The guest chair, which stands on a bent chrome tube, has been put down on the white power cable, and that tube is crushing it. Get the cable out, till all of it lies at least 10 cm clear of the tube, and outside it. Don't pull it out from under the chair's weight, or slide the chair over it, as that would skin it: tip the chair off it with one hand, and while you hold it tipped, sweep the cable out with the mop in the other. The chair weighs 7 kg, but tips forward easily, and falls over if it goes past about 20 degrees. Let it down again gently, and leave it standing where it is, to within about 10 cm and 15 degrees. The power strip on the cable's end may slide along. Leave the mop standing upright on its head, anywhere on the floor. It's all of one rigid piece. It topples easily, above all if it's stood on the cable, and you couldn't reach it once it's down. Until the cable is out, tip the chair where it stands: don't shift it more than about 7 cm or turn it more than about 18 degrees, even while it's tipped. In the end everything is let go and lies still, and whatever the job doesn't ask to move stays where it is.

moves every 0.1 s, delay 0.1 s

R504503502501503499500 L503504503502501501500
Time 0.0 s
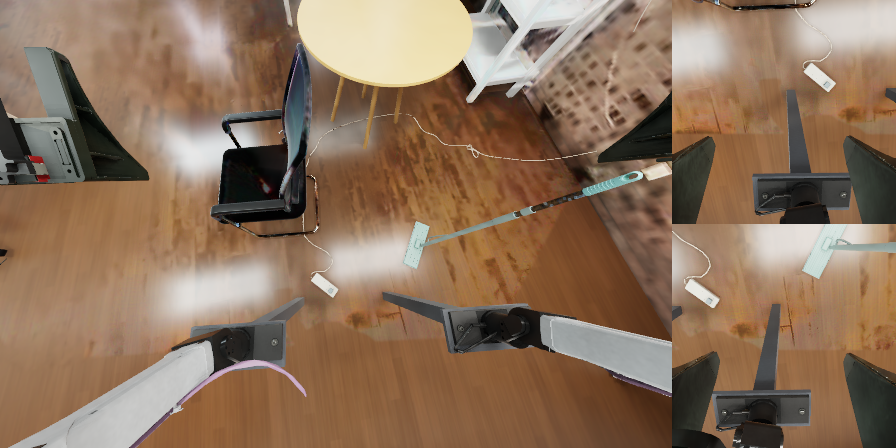C574 R609555295500589546600499503087 L431552283497586550600500505087

R508506503501507498500 L505508506503501501500
R514510505502512497500 L509511508505502502500
R518511505504516496500 L511509507508503503500
R523512505505520495500 L513509507510504504500
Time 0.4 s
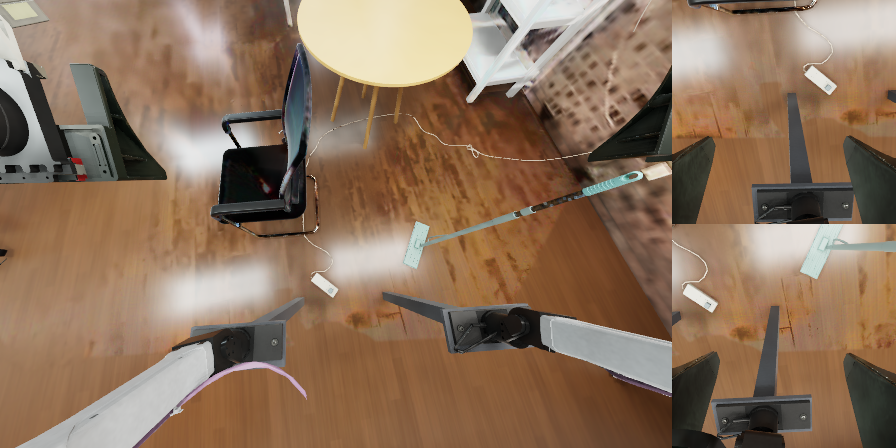C574 R611559298503589546600498498087 L432558287497586552600501503087

R527512503506524494500 L514511508510504504500
R530512503506526494500 L516516511511504505500
R531513503506527494500 L517520513511504505500
R532513504506528494500 L517523513511504505500
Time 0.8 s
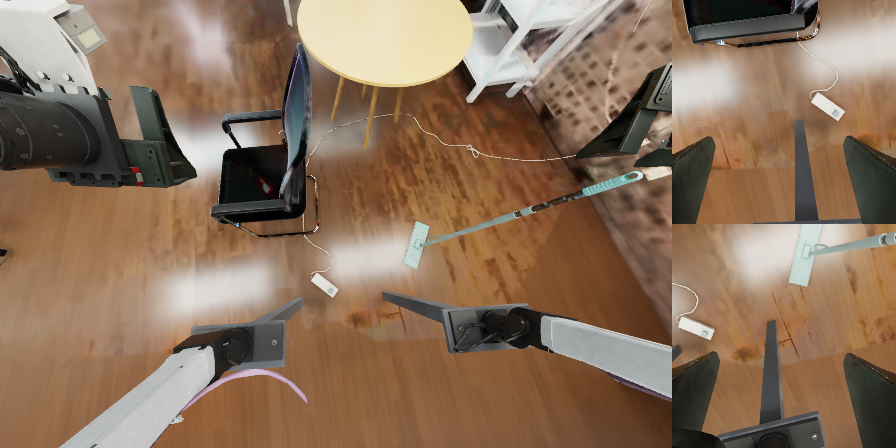C574 R618565302517586548597493477087 L438564292498579562600505497087

R532513503506528493500 L517524514512504505500
R532513504507528493500 L517524514512504506500
R533514504507528493500 L517524514512504506500
R533515503506529493500 L516523514511504506500
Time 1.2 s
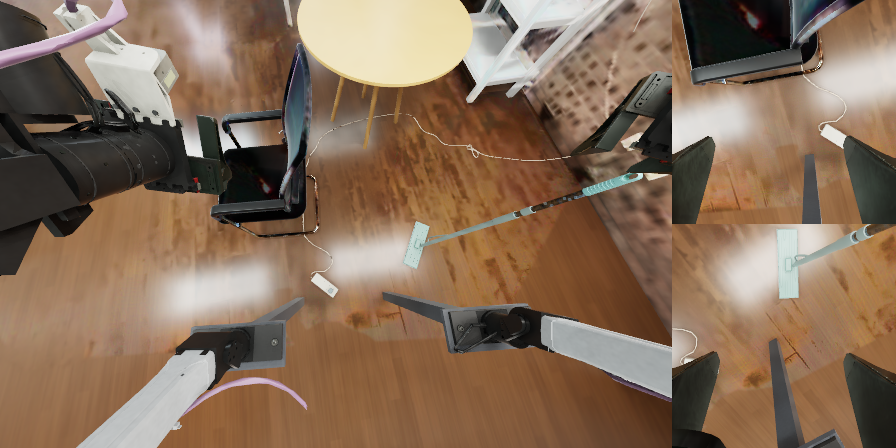C574 R626571305534581547588489454087 L445575299498569572599512491087

R533517504505529493500 L515522514511504506500
R534520505505529493500 L515522515512504506500
R534521505505529493500 L515523516512505507500
R534520504505529493500 L515524515511505508500
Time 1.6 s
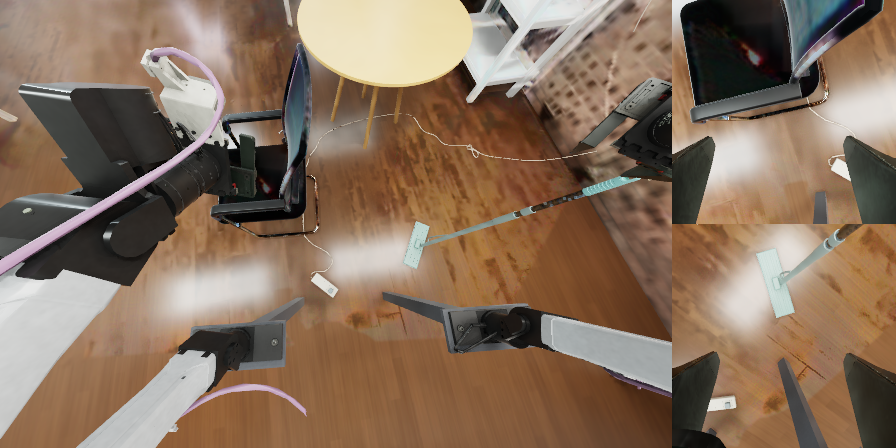C574 R635577309551576541573488432087 L451584306500558582598517488087

R534519505505529492500 L515527516510505508500
R534518505506529492500 L515532516508505509500
R534518505506529492500 L515534516508505509500
R537517504507529492500 L515533517509505510500
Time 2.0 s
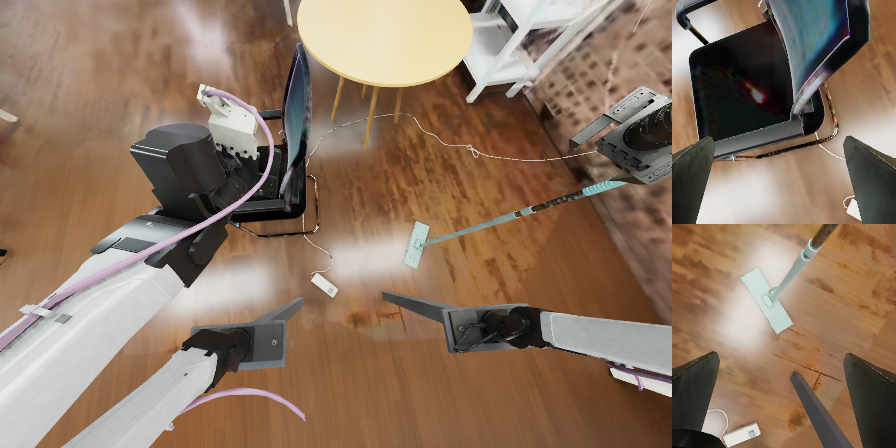C574 R643585312564572528552487416087 L458592313502545589596524486087

R539515505507529491500 L515533517509506510500
R544510506509528490500 L514532515508505510500
R547506508510526490500 L513531514507505509500
R540499506509521491500 L510523510504504508500
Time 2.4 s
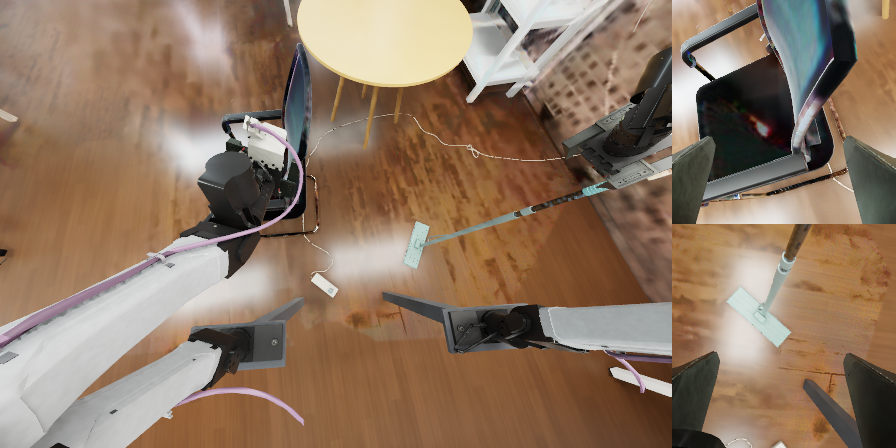C574 R653594314573567512528487405087 L464602320505532595593532484087

R540499505508520491500 L508520508503503508500
R540500506508519491500 L508515509505503507500
R539501505507518492500 L508514508505503506500
R535501504506516493500 L506515506503503506500
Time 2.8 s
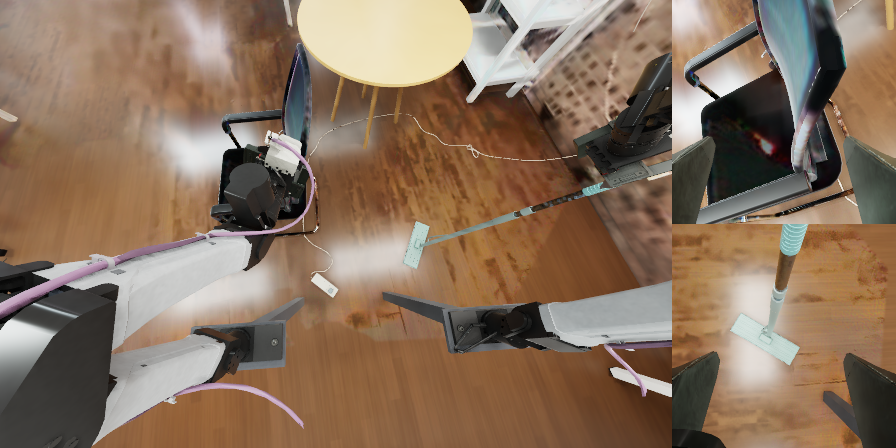C574 R664597315578563501509490401087 L467609324507526596591538483087

R530498504506514493500 L506512506503503505500
R526497502505512493500 L506509506503502504500
R523497500504511494500 L506508505503502504500
R519497500503509495500 L505504504503502504500
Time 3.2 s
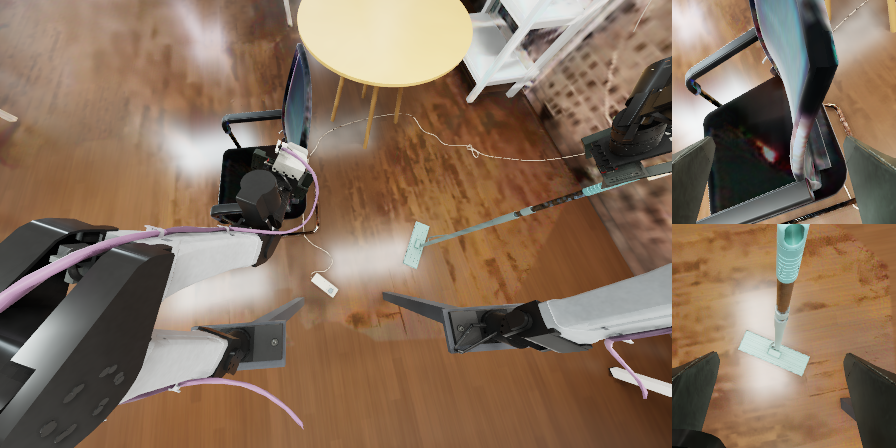C574 R672600317580560494497494400087 L469613326508524597590541482087

R517496500503508495500 L504502504502502503500
R516496500502508495500 L504502505502502503500
R517496500502507495500 L505501505503502503500
R517497500502507495500 L506502506503502503500
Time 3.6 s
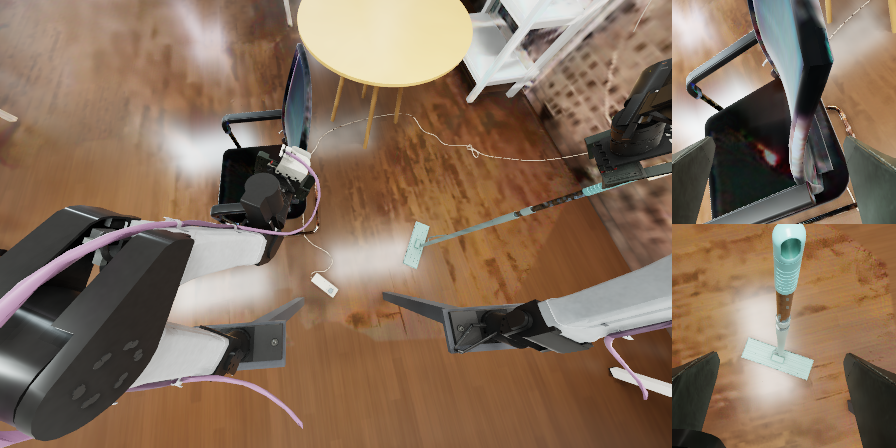C574 R675601317580559490491495400087 L469615326509523597589542482087

R517497499502507496500 L506500506503502502500
R514495500502506496500 L505499506503501502500
R511494499502505496500 L504496506503501502500
R509493499501504496500 L504494505502501502500
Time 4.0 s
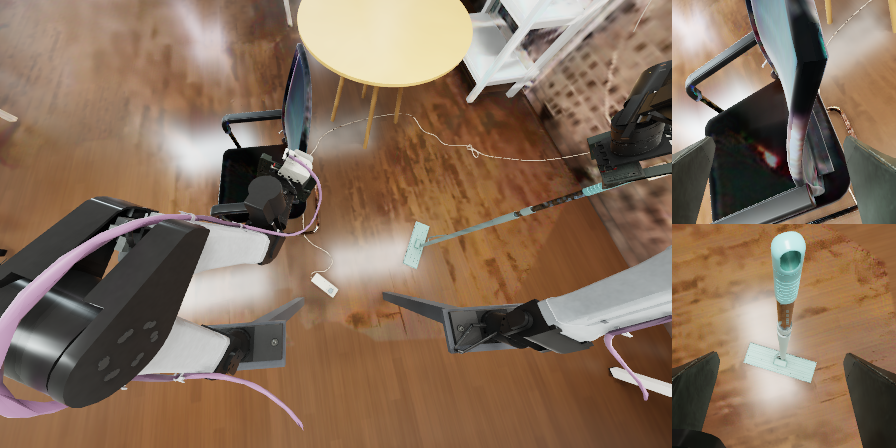C574 R677602318580559488487496401087 L470617327509522597588544482087

R508493499501503496500 L503493505
R508494499501503497500 L504493505
R508494499501503497500 L503493506
R507495499501502497500 L503493506
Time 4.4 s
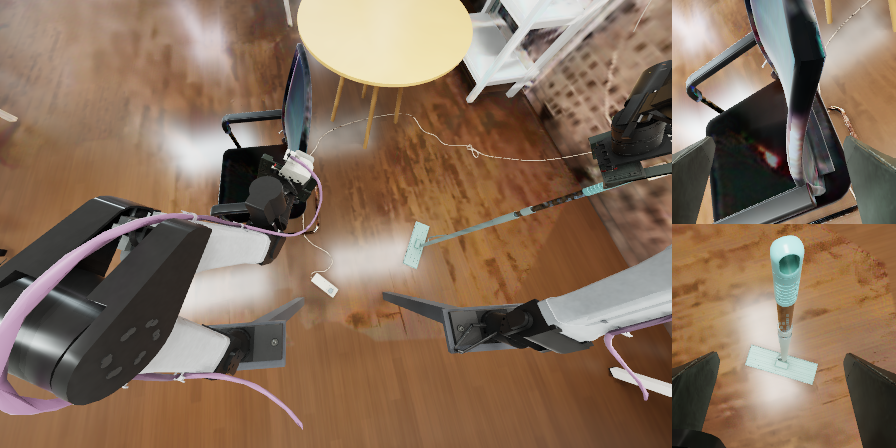C574 R678601318581558487486497401087 L470617327510522597588544481087

R504497499 L502493506
R502499499 L502495504
L501497502
hold
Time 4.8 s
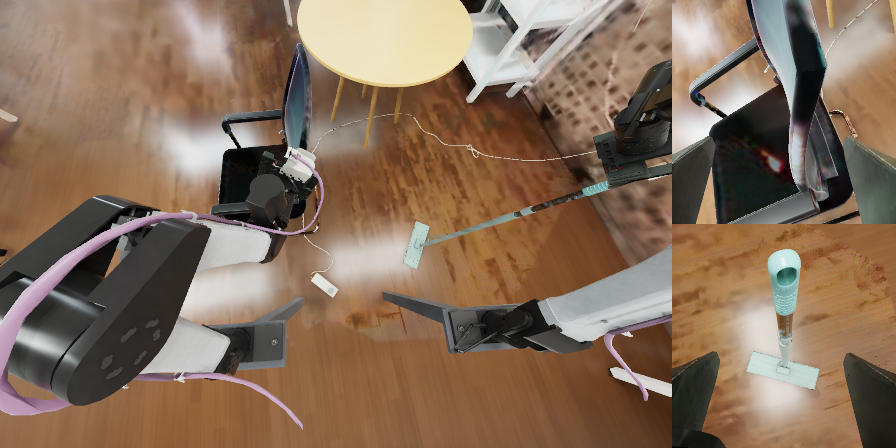C574 R679600317582556486484498401087 L471616328510521597587545482087

hold
hold
hold
hold
